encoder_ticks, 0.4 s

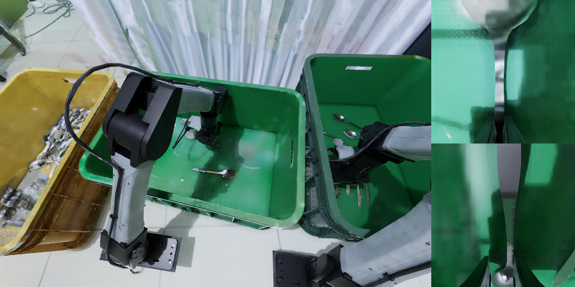R joints -24 116 58 -36 0 -23, 273 -350 37, -6 3 -100, -1 -100 -3, 20. L joints -20 135 89 -48 -4 -90, 385 100 33, -3 9 -100, 94 -35 -6, 8. Camera 56 -3 653, 46 11 -88, 12 -99 -6
1779,3370,2704,1644,2046,1785,20,1817,3581,3061,1505,2001,1023,8

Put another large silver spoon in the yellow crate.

1779,3131,2855,1318,2045,1784,51,1893,3295,3030,1322,2019,1105,0
